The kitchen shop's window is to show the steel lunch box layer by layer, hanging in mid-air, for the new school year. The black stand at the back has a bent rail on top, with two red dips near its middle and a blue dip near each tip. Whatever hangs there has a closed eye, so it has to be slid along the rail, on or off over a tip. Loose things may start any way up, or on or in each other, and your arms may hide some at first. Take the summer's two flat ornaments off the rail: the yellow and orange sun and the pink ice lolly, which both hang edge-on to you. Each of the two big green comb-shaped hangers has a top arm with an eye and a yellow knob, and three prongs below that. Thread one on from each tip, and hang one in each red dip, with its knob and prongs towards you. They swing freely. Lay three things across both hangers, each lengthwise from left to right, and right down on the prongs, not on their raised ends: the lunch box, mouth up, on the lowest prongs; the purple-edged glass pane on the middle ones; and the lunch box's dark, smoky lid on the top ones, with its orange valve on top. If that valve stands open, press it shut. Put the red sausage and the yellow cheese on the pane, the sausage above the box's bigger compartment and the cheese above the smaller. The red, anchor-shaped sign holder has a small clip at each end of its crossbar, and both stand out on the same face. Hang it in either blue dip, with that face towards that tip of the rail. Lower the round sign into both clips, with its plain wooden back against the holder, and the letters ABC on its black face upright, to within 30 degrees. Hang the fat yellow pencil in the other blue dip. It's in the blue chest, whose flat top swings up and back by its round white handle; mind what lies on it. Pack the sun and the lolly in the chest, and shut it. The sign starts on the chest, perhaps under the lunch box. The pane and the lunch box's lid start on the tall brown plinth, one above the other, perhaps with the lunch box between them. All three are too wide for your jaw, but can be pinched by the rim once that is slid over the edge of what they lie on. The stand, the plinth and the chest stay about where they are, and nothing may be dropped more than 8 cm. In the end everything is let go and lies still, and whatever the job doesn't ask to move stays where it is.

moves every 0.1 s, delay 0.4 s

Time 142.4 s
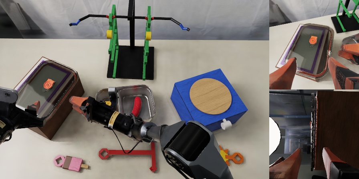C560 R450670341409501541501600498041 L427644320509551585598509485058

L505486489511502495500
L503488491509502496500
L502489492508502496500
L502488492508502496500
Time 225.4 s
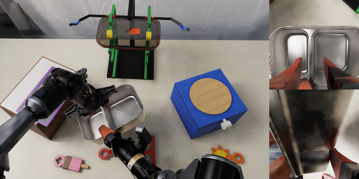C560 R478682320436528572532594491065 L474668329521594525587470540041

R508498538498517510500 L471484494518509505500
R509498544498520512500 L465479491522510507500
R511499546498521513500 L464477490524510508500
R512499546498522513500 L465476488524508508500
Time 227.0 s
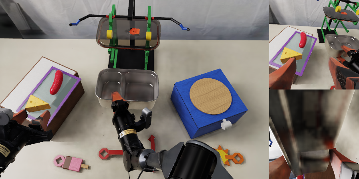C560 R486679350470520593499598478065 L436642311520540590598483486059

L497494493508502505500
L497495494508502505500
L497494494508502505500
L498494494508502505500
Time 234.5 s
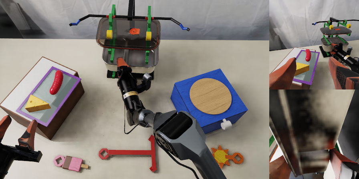C560 R488684392471500596497600499070 L432634304520512597598500480059

R499512500498499498500
R499513500497499498500
R499512500497500498500
R499510499
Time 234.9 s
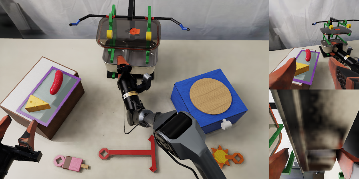C560 R488684392471499596497600500092 L432634304520512597598500480059

R499507500
R500504499
R500503499
R500502499
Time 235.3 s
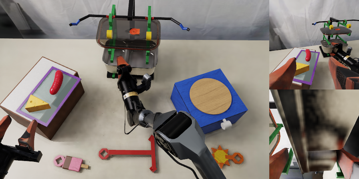C560 R488685392471500596498600500092 L432634304520512597598500480059

hold
hold
hold
hold
hold
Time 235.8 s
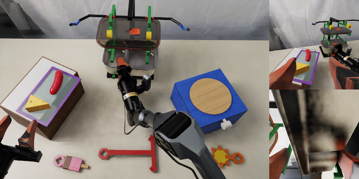C560 R488686392471501596499600499092 L432634304520512597598500480059

hold
R498498496500499501508
R498495492501499501508
R501496485
R505497479
R505497470500497501500
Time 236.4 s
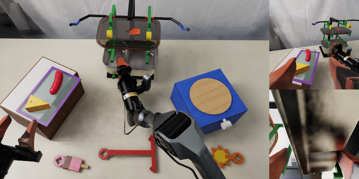C560 R488686392471501596499600499093 L432634304520512597598500480059

R504496464500495501500
R491492463499489500480
R478489465499483500480
R469487466499479500473
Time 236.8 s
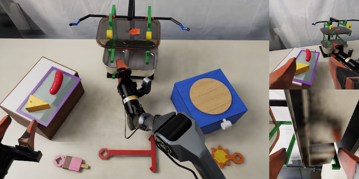C560 R488686387470501595499600498099 L432634304520512597598500480059

R466487465500478500482
R474492473499483499491
R475494473499484499482
R474493471499483499483
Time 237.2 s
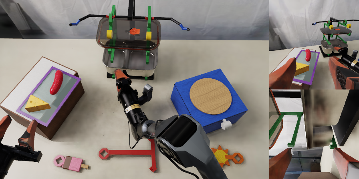C560 R485684376459503591500600497076 L432634304520512597598500480059

R477494474499485499492
R474493471499484500483
R473492469499483500483
R475492470499484500491
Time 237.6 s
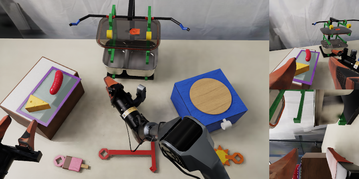C560 R476680367442503582501600497051 L432634304520512597598500480059

R474492469499484499500
R473491468500484499500
R474492469499484499500
R482495478499489500500
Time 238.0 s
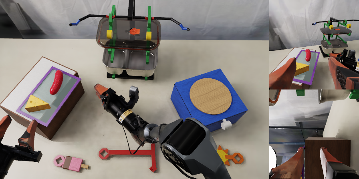C560 R466677357428502569501600497031 L432634304520512597598500480059

R485495482499491500500
R486494484500492500500
R486492485500492500500
R487492486500493500500
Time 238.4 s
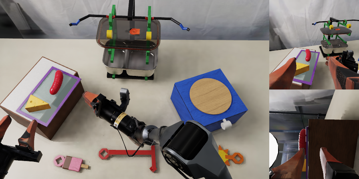C560 R458674349419503558502600498031 L432634304520512597598500480059

R489493488500494500500
R491494490500495501500
R492494491500495501500
R493494492500496501500
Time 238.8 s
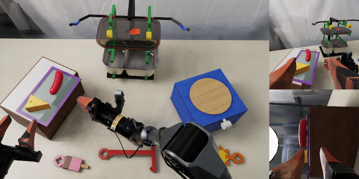C560 R454673344414503551502600497031 L432634304520512597598500480059

R493494492500496500500
R493495493500496500500
R495496495500497500500
R497496497
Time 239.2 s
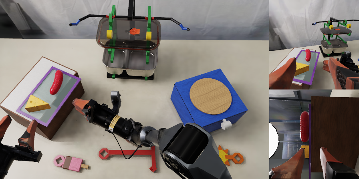C560 R452672341412503547502600498031 L432634304520512597598500480059

R498497498
R499497498
R498497498
R499497498
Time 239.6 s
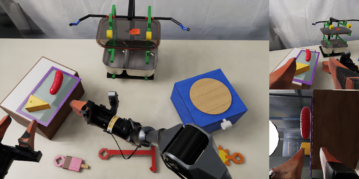C560 R450672339410503544502600498031 L432634304520512597598500480059

R499498499
hold
hold
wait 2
R492503505499501500500
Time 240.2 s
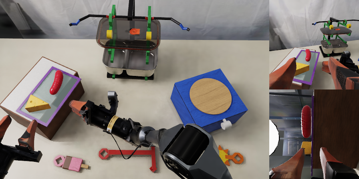C560 R450671338410503544502600498031 L432634304520512597598500480059

R484508510498501499500
R486509509
R485513509497501498500
R486512509498501498500
R485511510
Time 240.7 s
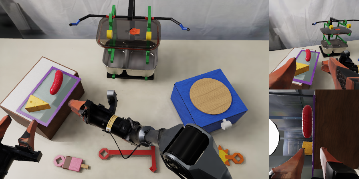C560 R448670339410502543502600498031 L432634304520512597598500480059

R487510508
R489510507
R491510506
R494510505
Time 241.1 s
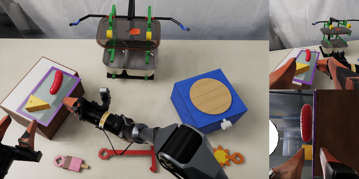C560 R442670342410503543502600498031 L432634304520512597598500480059

R498510504
R500511503
R500506501499501500469
R500500500500500500469
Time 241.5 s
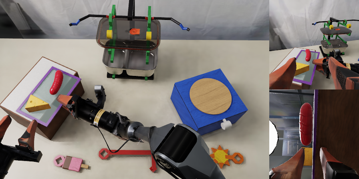C560 R439670343410503543503600499031 L432634304520512597598500480059

R500501500500500500484
hold
hold
hold
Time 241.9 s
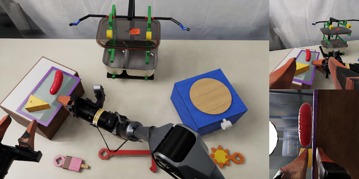C560 R438671344410503543503600498004 L432634304520512597598500480059

hold
hold
R501488500
R501476499
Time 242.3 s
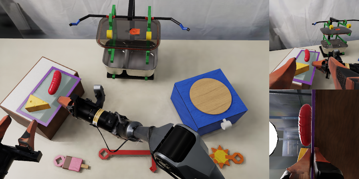C560 R438671344410503543503600497004 L432634304520512597598500480059

R501478499
R500481499
R500483499501499504497
R500484499501499505497
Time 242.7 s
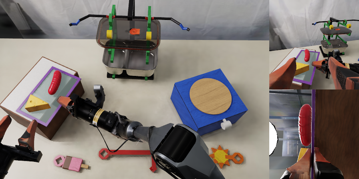C560 R438670344410505543504600497004 L432634304520512597598500480059

R500484499502499505496
R500484500502500505497
R500484500502500504496
R500486500502500504496
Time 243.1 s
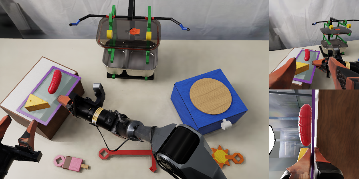C560 R438670344410507544506600496004 L432634304520512597598500480059

R500489500501500503496
R500494500
R500498501
hold
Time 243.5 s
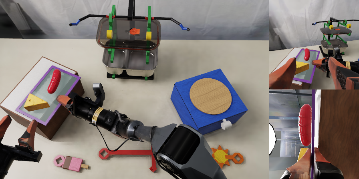C560 R438668344410506543505600497004 L432634304520512597598500480059

hold
R515499501499506500496
R531497500498512500496
R527497500499511500496
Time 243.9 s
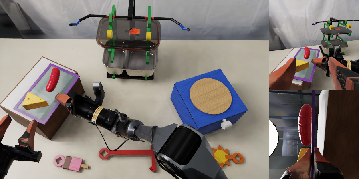C560 R438666343410504543503600498004 L432634304520512597598500480059

R530497500499513500496
R534498499499515499496
R527500497500511498497
R530501498499513499497
R535501499499515499496
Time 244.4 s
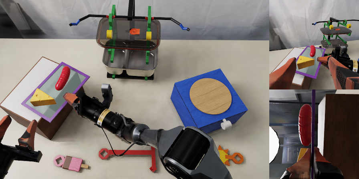C560 R447664344416504554502600495004 L432634304520512597598500480059

R527501498499511498496
R531502498499513498496
R535502498499515498496
R528503497499512498497
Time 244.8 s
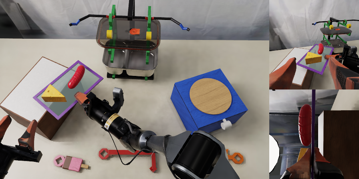C560 R458663344425505566502600494004 L432634304520512597598500480059

R531504498499513498496
R535505497499514498497
R527505496499511498496
R531505497498513497497
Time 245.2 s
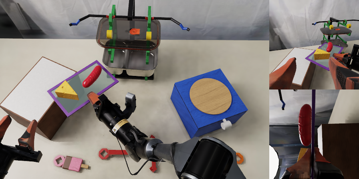C560 R469662345437507577500600491004 L432634304520512597598500480059

R535505497498515497496
R528505497499511497496
R529506497499511497496
R527506497498511497496
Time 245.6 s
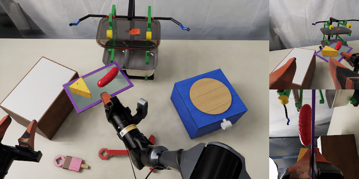C560 R478662345448508585499600490004 L432634304520512597598500480059

R527506496498511497496
R518506497499507497496
R515506497499505496496
R513506497499505496496
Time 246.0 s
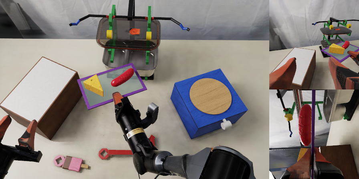C560 R490661345463509592497599489004 L432634304520512597598500480059

R513506496499504496497
R512507496499504496496
R510507496499503496496
R508507497499503496496
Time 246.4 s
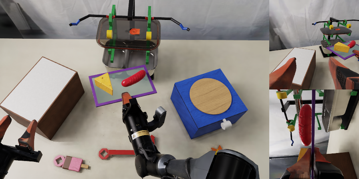C560 R497661345472510595496599488004 L432634304520512597598500480059

R508507497499502497496
R508507497499502497496
R505507497499501496496
R502506497499500496496
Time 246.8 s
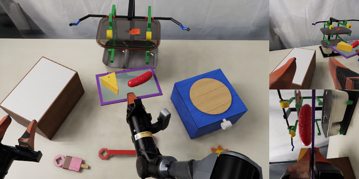C560 R500661345477511597496599488004 L432634304520512597598500480059

R500506497500499496496
R498506497500498496496
R498507497500498496496
R498507497499498496496
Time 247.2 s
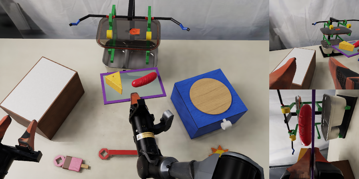C560 R503661345481512597495599487004 L432634304520512597598500480059

R498506498499498497496
R498505499
R497504499
R498503499
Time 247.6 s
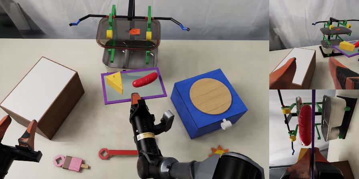C560 R504661344481512598496599487004 L432634304520512597598500480059

R498503500
R499503500
R499503500
R500502500
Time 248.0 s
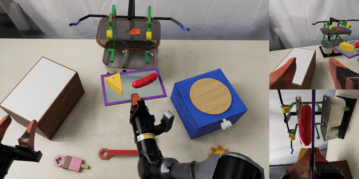C560 R503662344480512597498599488004 L432634304520512597598500480059

hold
hold
hold
R498503506
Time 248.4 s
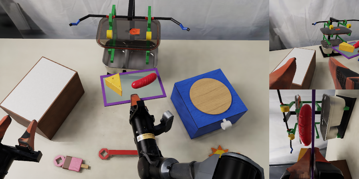C560 R503662344480512597498599487004 L432634304520512597598500480059

R496505513
R496504518
R496500520500501501496
R497497519501502501496
R497497519501503501496
R497497519502503501496
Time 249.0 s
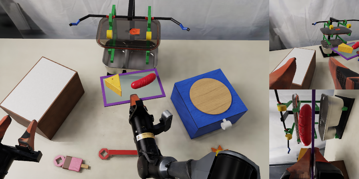C560 R502665346480514597501599486004 L432634304520512597598500480059

R498498519502503501496
R498497519502503501496
R498497520503503501496
R497497522503504501496
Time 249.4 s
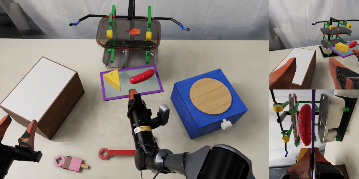C560 R501666352482514597500599486004 L432634304520512597598500480059

R497497524503504501496
R498496525503504501496
R499496526503504501496
R501497527503505502496
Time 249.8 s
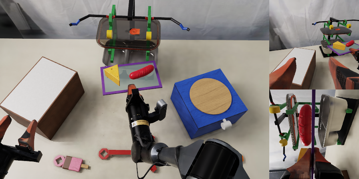C560 R500667357484513598501599487004 L432634304520512597598500480059

R502497527503506502496
R503495528503506502496
R502494527503506502496
R501494527503505502496
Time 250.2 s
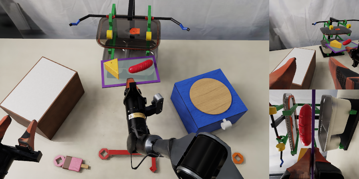C560 R499669365488511599501599489004 L432634304520512597598500480059

R502495527503505502496
R502496526502505501496
R502497526502505501496
R502496526502505501496
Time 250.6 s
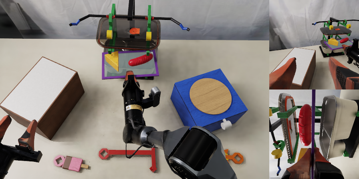C560 R499669372492508599500600492004 L432634304520512597598500480059

R502494527502505502496
R503493527502505502496
R503492525502505502496
R503492518501504502496
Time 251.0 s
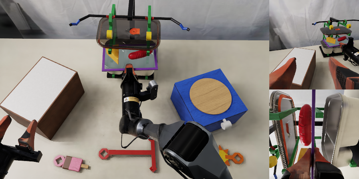C560 R499669380497506600500600494004 L432634304520512597598500480059

R503493516501503502496
R503493514501503502496
R502493514501503502496
R503493513501503502497
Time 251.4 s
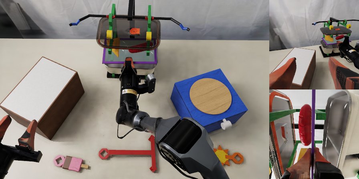C560 R499670388501504600500600496004 L432634304520512597598500480059

R503492511
R503492508
R503492505
R502489501
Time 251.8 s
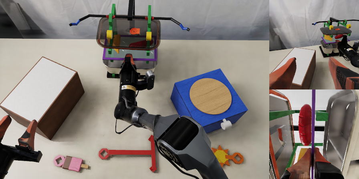C560 R499670392504504600500600496004 L432634304520512597598500480059

R501486499502500502496
R500487499
R500487499
R500487499
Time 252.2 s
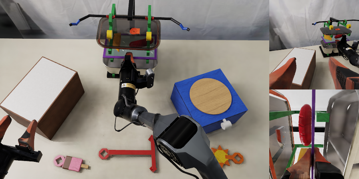C560 R499670393504504600500600496004 L432634304520512597598500480059

R501487499
R500487499
R500489499
R500493500
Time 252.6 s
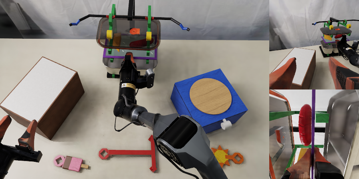C560 R499670393504504600500600496004 L432634304520512597598500480059

R500497500
hold
hold
hold
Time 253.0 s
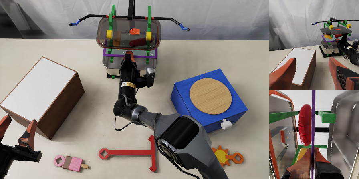C560 R499667393504503600498600497004 L432634304520512597598500480059

R500502501
R500505502500501500496
R499506502
R499506502501501500496
R499509502
R499512501
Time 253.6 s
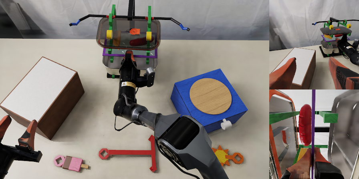C560 R499667393504503600498600497004 L432634304520512597598500480059

R499513501
R498512501
R499509500500500499527
R500506499500500499527
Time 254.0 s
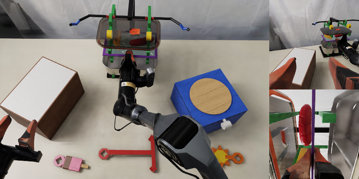C560 R499667393505502600497600498004 L432634304520512597598500480059

R500505499499500499518
R499509500
R498512500497499499500
R499512500497499499500
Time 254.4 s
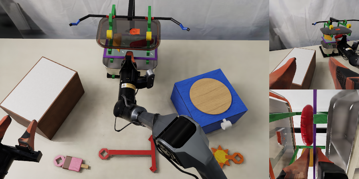C560 R500669393505501600498600499019 L432634304520512597598500480059

R499512500497499500500
R498512500497499500500
R499511500497500499500
R499510500497500499500
R499510500
R499509500
